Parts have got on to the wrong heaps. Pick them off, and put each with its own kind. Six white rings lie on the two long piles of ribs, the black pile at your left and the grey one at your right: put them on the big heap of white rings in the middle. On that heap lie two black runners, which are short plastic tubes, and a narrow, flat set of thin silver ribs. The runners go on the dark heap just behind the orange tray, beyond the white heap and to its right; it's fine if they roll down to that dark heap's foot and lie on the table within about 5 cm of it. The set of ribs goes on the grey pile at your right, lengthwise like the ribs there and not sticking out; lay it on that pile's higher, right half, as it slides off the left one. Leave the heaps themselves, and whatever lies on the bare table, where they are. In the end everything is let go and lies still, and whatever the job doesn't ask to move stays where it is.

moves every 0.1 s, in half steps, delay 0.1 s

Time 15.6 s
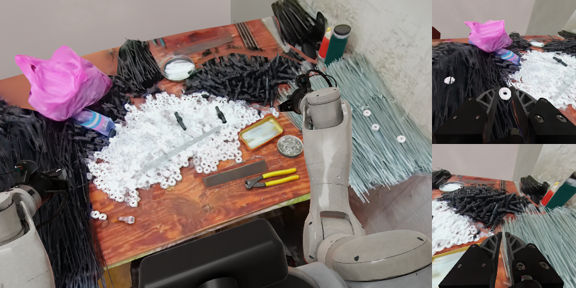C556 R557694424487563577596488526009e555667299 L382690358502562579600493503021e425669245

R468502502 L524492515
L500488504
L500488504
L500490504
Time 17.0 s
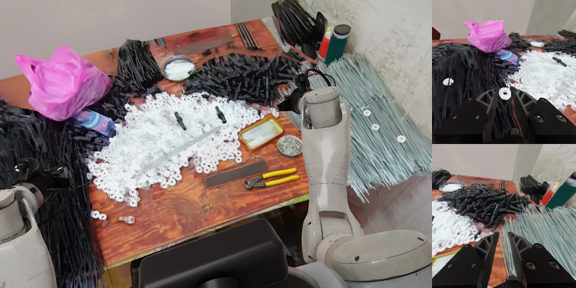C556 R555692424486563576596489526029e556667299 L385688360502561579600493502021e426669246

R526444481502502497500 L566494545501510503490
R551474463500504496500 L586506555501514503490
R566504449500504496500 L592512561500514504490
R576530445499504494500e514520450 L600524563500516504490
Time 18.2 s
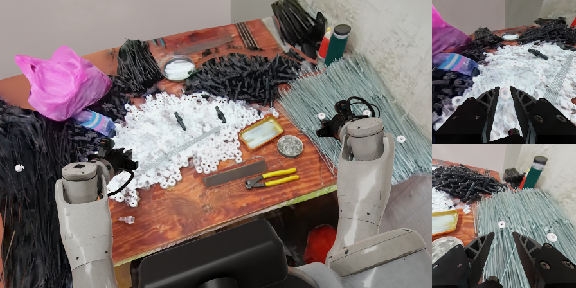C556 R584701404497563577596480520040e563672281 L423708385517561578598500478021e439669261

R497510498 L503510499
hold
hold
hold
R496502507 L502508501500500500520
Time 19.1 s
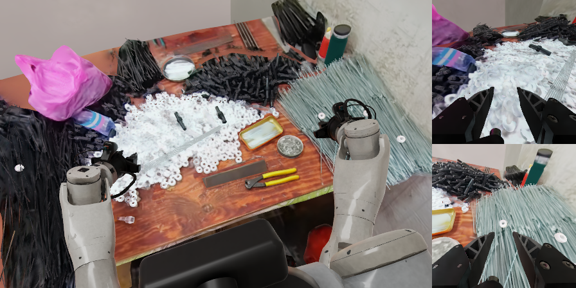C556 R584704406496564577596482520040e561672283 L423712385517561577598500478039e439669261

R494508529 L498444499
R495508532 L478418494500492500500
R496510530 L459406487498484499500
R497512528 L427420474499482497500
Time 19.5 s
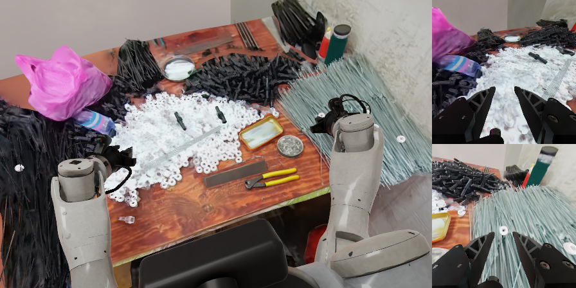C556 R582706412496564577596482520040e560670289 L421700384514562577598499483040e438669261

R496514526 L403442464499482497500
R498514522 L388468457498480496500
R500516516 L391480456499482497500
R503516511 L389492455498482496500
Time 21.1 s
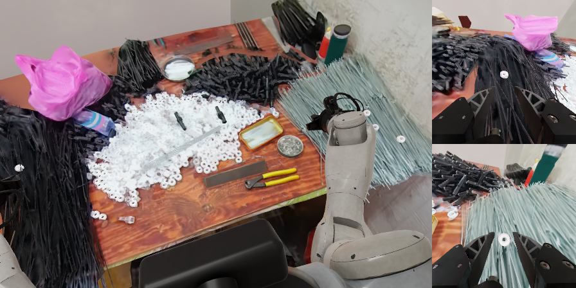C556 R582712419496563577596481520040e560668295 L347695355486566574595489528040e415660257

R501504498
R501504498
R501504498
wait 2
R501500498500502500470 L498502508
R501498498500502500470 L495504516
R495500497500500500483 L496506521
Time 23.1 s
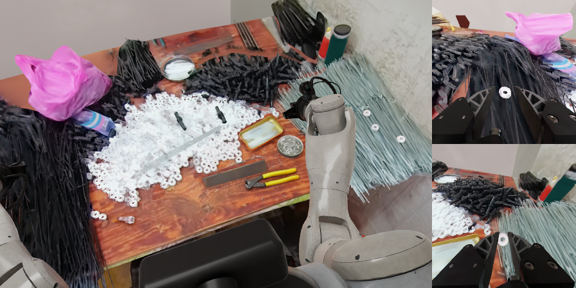C556 R556698421487565575595487528020e552668297 L343701370486566574595489528040e411649271

R371494519500486507490 L503514502
R372494518501488506490 L503508502
R371494519501488506490 L503506499
R371496519500488507490 L503506499
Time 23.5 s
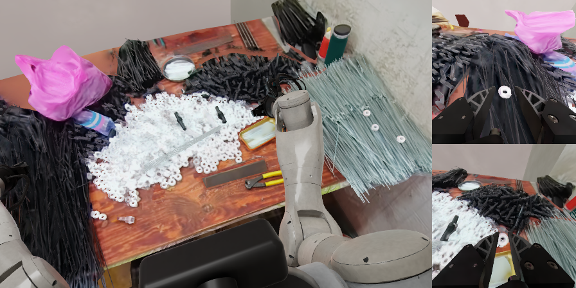C556 R533698424478564574593491536020e543666299 L343702370486565574595489528040e411649271

R371494519502488508490e439474523 L503506499
R369494518502488508490 L503504499
R372498518499488509490 L504504498
R378504519500488507490 L503504499
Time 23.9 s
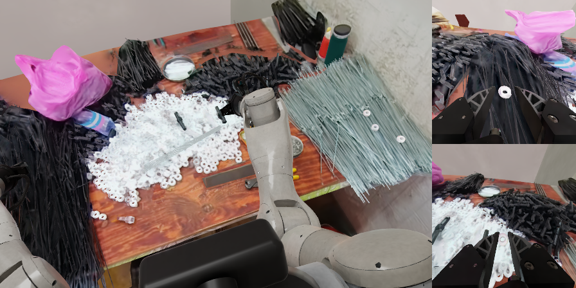C556 R504700427468563571590496544020e531661304 L343702370486565574595489528040e411649272

R376510518500488507490 L503504499
R398528513499490506490 L503504499
R425540511500492504490 L503504499
R464544506
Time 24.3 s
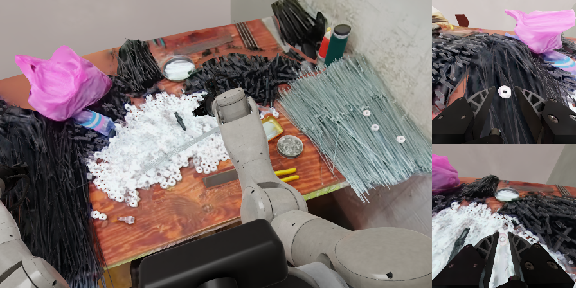C556 R482705430460562568586499551020e524653311 L343702370486566574595489528040e411649271

R489538503
R501518506
R500502504
R501494506
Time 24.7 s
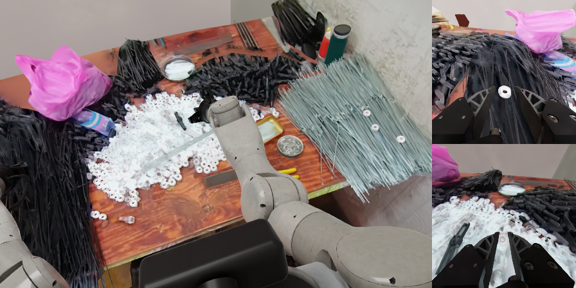C556 R479712430459562567585500552020e525649315 L343703370486566574595489528040e411649272

R501494506
R501494506
R502494504
R502494504
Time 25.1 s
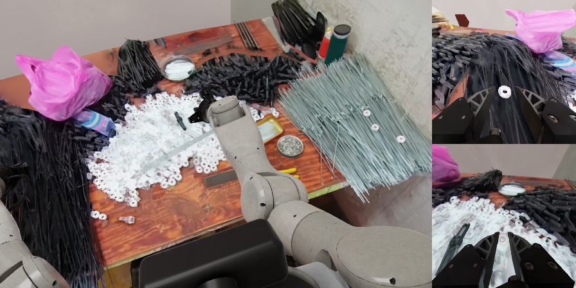C556 R478712430459562567585500552020e525649315 L343703370486566574595489528040e411649271

R501496503
hold
hold
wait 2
R500500500500500500522 L500500500500502500470
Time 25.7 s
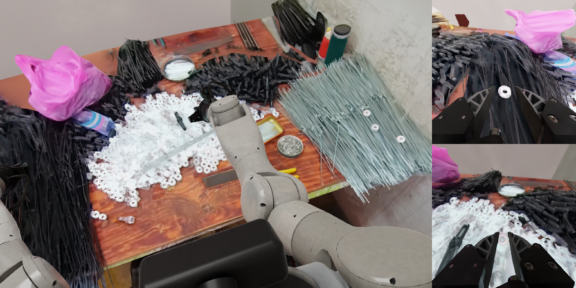C556 R479712430459562567585500552019e525649315 L343703370486566574595489528040e411649272

R500502500500500500522 L500496500500502500470
R500502500500500500515 L498500496498498499481
L494500494497498501487
R502472501 L493500496499498502487
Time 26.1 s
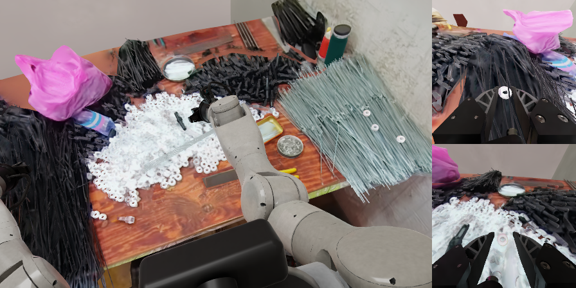C556 R479712430459562567585500552040e524649314 L344702371487566574596489527023e411649272

R503440499500502500500 L493500496500498500487
R530420490504508498500 L493482496
R559418477504512498500 L495464497
R593444468502514497500 L510442504501504503490
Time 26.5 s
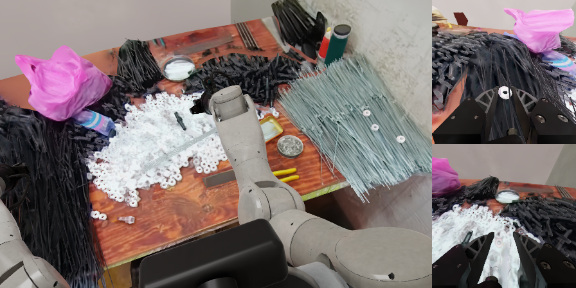C556 R484699429462562569588499548040e524654309 L344702370487567573595488528023e412650271

R610464462503514495500 L524428510502510504490
R622488458501514494500 L557440518503514507490
R623496456501514494500 L581456521503516507490
R625500457501516494500 L599474526502518504490
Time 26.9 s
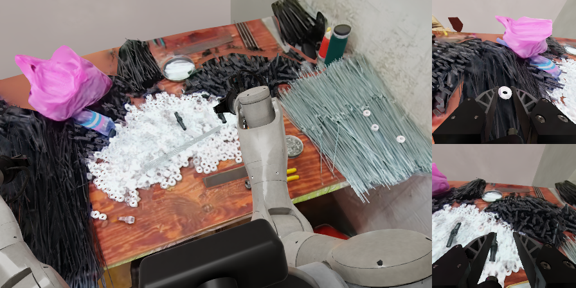C556 R503692423470562573591497540040e528663299 L350692371490567574597490522023e413652269

R625502457500516496500 L598478525503516507490
R625504457500516496500 L602488525503516507490
R626504455501516494500 L602492525502518504490
R624504454500514496500 L600494524502518504490
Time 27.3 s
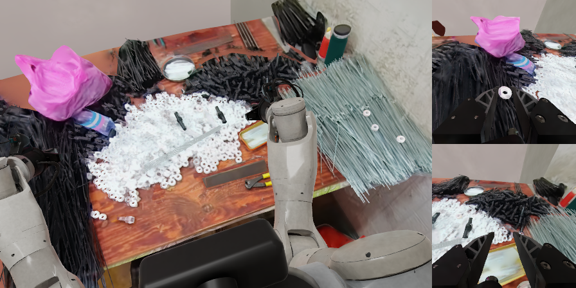C556 R532692414482562576596493528040e537670289 L375691376499567574599493508023e422660266

R623502456500514496500 L602496525502518504490
R625502457500516496500e517510468 L605498524502518504490e545518504
R623504456500516496500e512508472 L600496524501516506490e548516506
R623502456502516497500 L602496525502516504490
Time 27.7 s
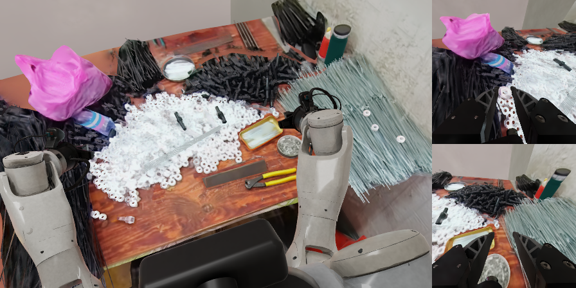C556 R555692406491562578597490520040e544673283 L394692380506567574600495497023e429664266

R626502455500516496500 L602498525502518504490
R626502455500516496500 L600510524502518504490
R625502457500516496500 L599516523504516505490
R626504455500516496500e523502489 L586532520502516504490
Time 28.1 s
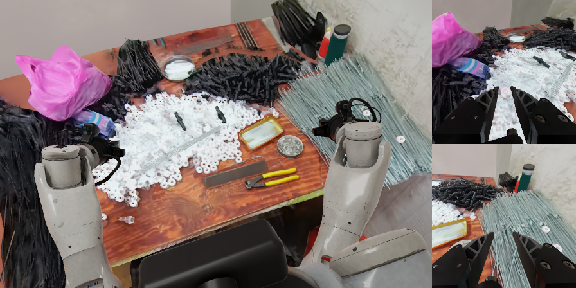C556 R580691398501561579599487508040e550674278 L416694385513567573599497484023e437666266

R624504454500516496500e523500493 L574544517502516504490
R618512457499516497500 L540556511501510503490e527502505
R611518460499514497500 L523560505499506502490e523502505
R577532470499510497500 L503546502
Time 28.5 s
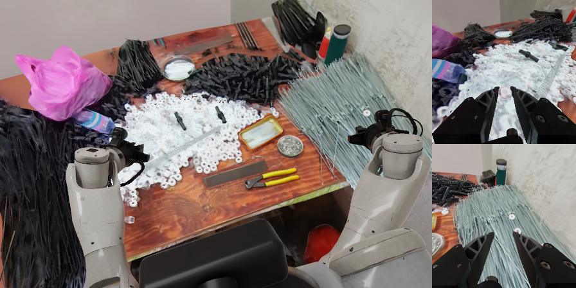C556 R606692389512560579599484497040e556674276 L432704388519567572597500474023e444668267

R548544480499506497500 L496534502
R519532488 L493512503
R504516493 L497498505
R498504499 L497490505
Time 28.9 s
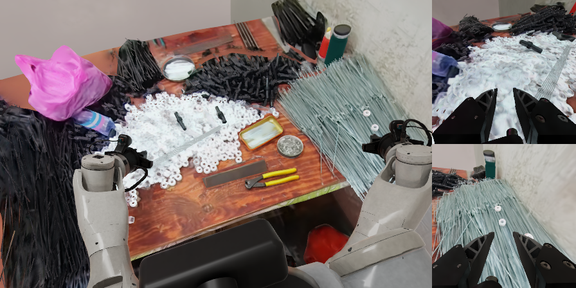C556 R618697385517559579598482492040e558674275 L433713387519568571596500473023e446668267

R498504499 L497492505
R498504499 L495492504
R498504499 L495490504
R498504499 L497492505
L498494503
L496496502
hold
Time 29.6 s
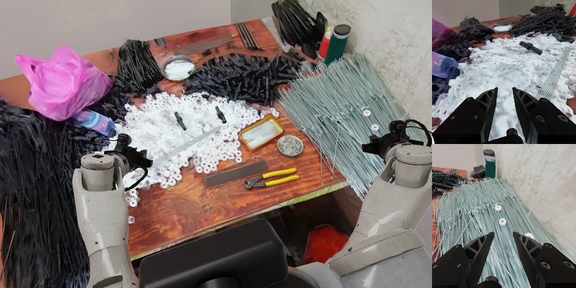C556 R617698385517559579598482492040e558674275 L433712388520567571596500473023e446668267

hold
hold
hold
R501502510 L500502500500500500524
R501504522 L500504500500500500524
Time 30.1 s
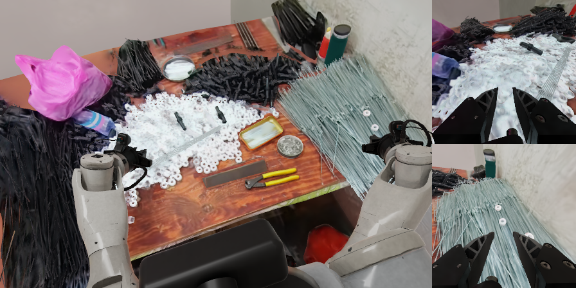C556 R617698385517560578598482492040e558674276 L432712388519567571596500473026e445668267

R502502534 L500504500500500500517
R504502540
R503506542 L501480498
R503506542 L501458498
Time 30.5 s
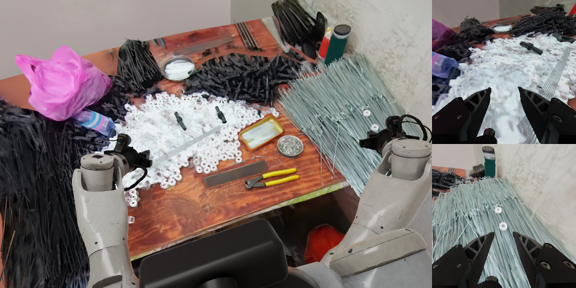C556 R618700391517560578598483492040e559673280 L432712388520567571596500473045e444667267

R503510537 L499432483502520501500
R505510534 L496420465500540500500
R503514525 L481428439501550503500
R505514519 L487446422502556501500
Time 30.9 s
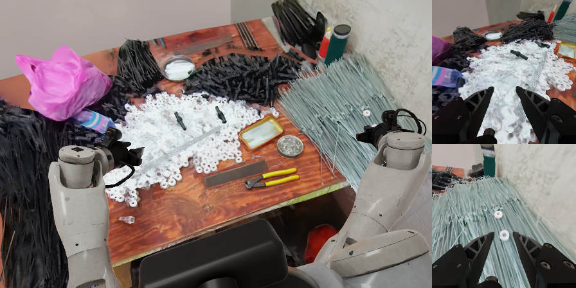C556 R618703398517560578598483492040e560671286 L431698382534567566589499455045e435666265

R505514510 L485472425499546502500
R506510506 L487482441501538503500
R503504502 L498492468500520500500
L498500492e484494495
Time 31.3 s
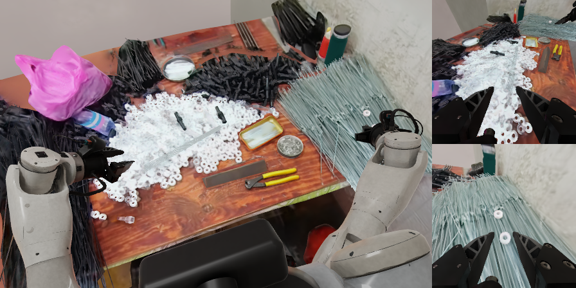C556 R619706400517559579598482492040e560671287 L429692368552567553571501429045e421662261

L504502500e490496496
hold
hold
hold
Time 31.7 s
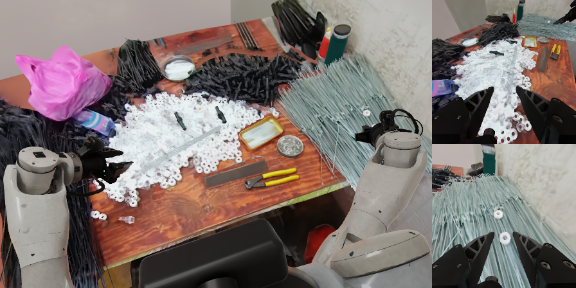C556 R619706400517559579598482492040e560671288 L429691368553567552570500429045e419662260

hold
R503498499497500501469
R500496500497500501469
R497498501500498500482
R494498501500498500492
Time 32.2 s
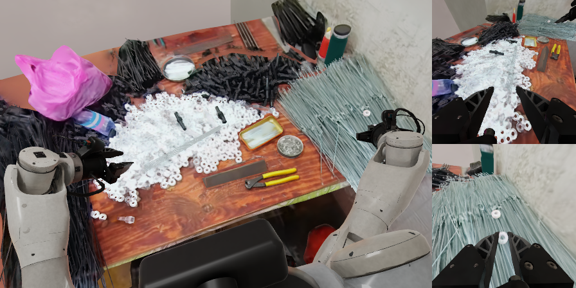C556 R620705400517560578598482492019e561671288 L429692368553567552570500429045e419662260

R494498501500498500492
R494498501500500500492
R494474501
R493452503500498500490
R465434507500488500490
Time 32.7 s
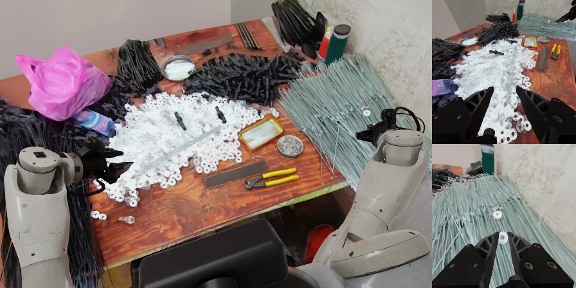C556 R619703400517561578598483492019e561671288 L429692368553567552570500429045e419662260

R438430509500482500490
R401448512499478502490
R378468515499476502490
R364490515496474502490
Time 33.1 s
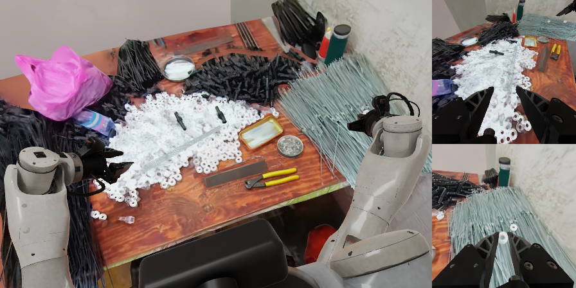C556 R603692401506562578599485505019e561671287 L429692368553567552570500429045e419662260

R363498512496476502490
R363500512498476503490
R362502514498474503490
R365502513498474503490
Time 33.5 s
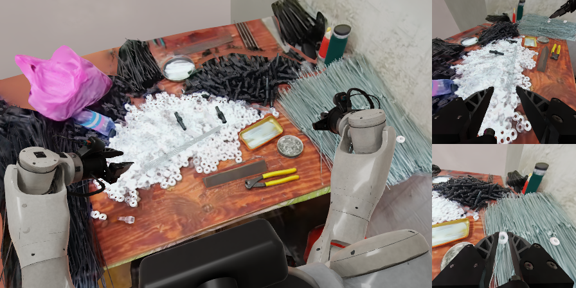C556 R575692404491564576597488523019e555672285 L429692368553567552570500429045e419662260

R362500514498474503490e454498514
R362498514498474503490e451494519
R359496516499474506490
R361500516497476505490
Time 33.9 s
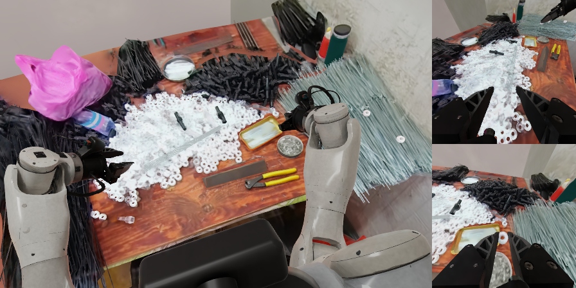C556 R548694406475566571591491540019e547671287 L429692368553567552570500429045e419662260

R361502516497476505490
R361500516498474503490
R364500515498474503490
R362502514498474503490
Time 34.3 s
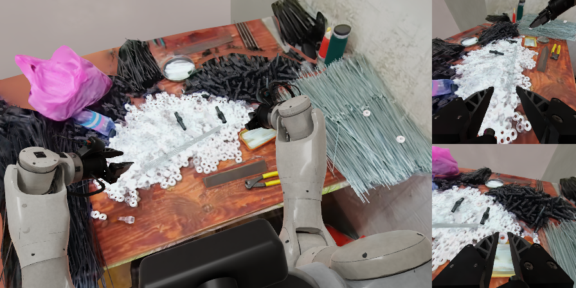C556 R519695409461567564583495556019e540669292 L429692368553567552570500429045e419662260

R362504514498476503490e450472535
R368514513498476503490e451468538
R370522514497476505490
R399542511496480502490
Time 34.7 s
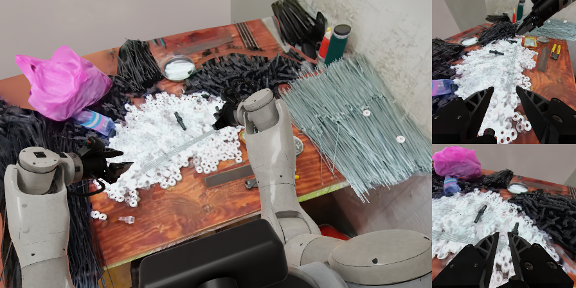C556 R492698411449567554571498570019e532664299 L429692368553567552570500429045e419662260

R425556508498484503490
R463558503499492502490
R487550499
R497522501
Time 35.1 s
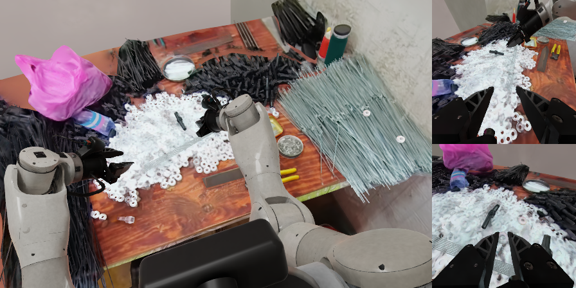C556 R479708412444567548565499576019e529660304 L429692368553567552570500429045e419662260

hold
R501494506
R501494506
R500494504
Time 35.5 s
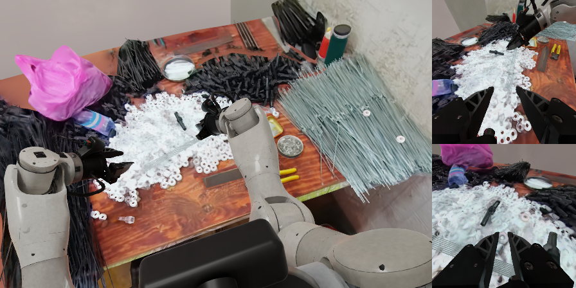C556 R479712412443567548565500576019e528660305 L429692368553567552570500429045e419662260

R501496503
hold
hold
R502500501500502500527
R502504501500500500527
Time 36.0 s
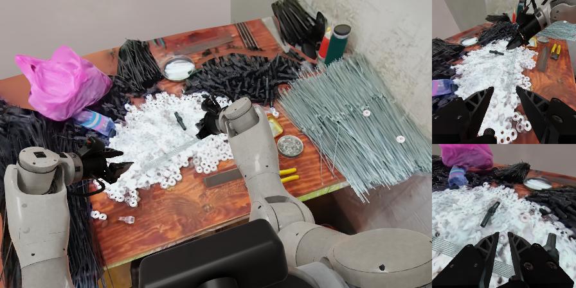C556 R479711412443567548565500576019e528659305 L429692368553567552570500429045e419662260

R498504499499500502518
hold
R498478499
R498454499
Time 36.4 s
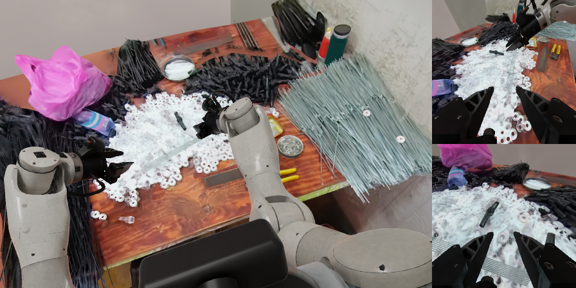C556 R479711413443567548565500576044e528659305 L429692368553567552570500429045e419662260

R484430495501504498500
R471420489501508498500
R448462482502508501500
R435510479500510500500
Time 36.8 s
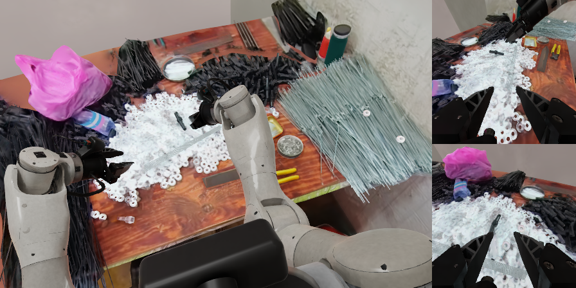C556 R476697412446566552569500573044e525659303 L429692368553567552570500429045e419662260

R455546477496506500500
R481552489e504506493
R500538496e513508498
R501518494
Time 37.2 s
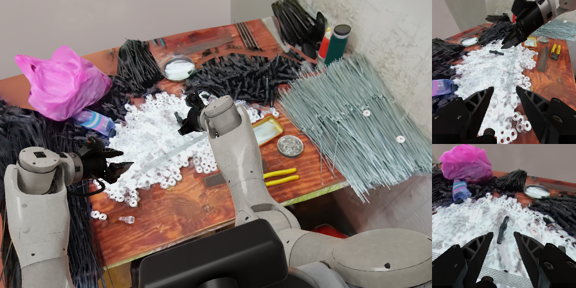C556 R469703410448566553572501570044e521659300 L429692368553567552570500429045e419662260

R498504496
R499504497
R499504497
R499504497
R499504497
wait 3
R482506517
R465510535
R458516542
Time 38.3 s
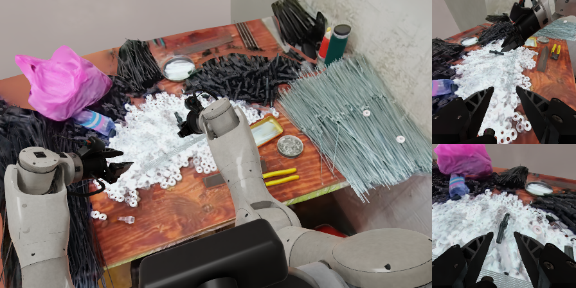C556 R467707412448567553571500570044e521657303 L429692368553567552570500429045e419662260

R459530540
R478536521
R491532506
R499518502
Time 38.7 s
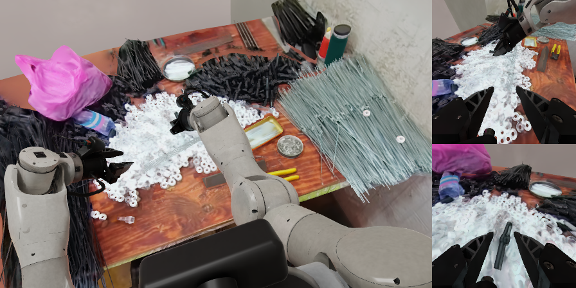C556 R460712418448567553571500570044e520648313 L429692368553567552570500429045e419662260

R503508499
R505508496
R505508496
R505508496
R505508496
R504508498
R504508498
R503508495
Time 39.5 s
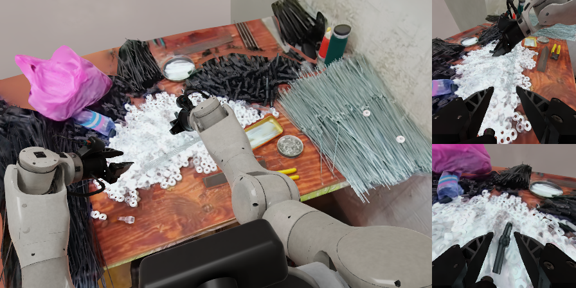C556 R460713419447566553571500570045e520647314 L429692368553567552570500429045e419662260

R503508495
R503508495
R502508497
R502508497
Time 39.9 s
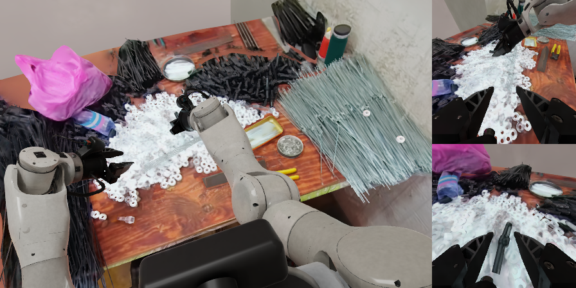C556 R460713419447566553571500570045e520647314 L429692368553567552570500429045e419662260

R503506495498502499460
R503504495498502499460
R502504497500500500470
R502502497500500500487
